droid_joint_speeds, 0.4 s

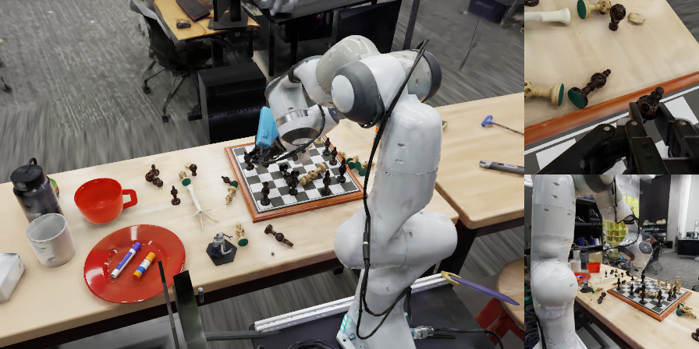R joints -9 8 18 -135 93 153 34, 575 147 83, 46 58 -67, 88 -41 25, 21. Camera -514 458 965, 73 -24 -64, -31 -95 0

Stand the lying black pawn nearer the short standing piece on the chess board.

[-0.03, 0.04, 0.00, -0.02, 0.08, -0.05, -0.12, 1.00]
